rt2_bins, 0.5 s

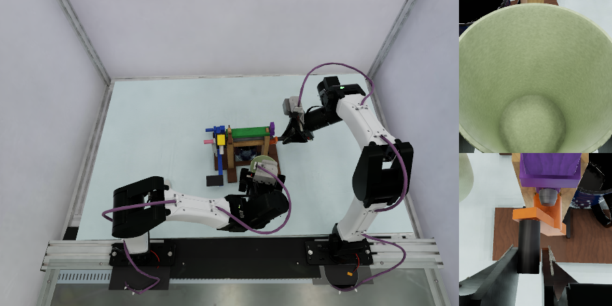R 317 -148 179, -6 86 -51, 100 7 0, 13. L 211 -72 133, 95 -19 -24, -20 -98 -3, 73. Camera -185 7 961, 50 2 -87, 0 -100 -3

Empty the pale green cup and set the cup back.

0 128 128 128 128 128 128 255 128 128 128 128 128 129 108
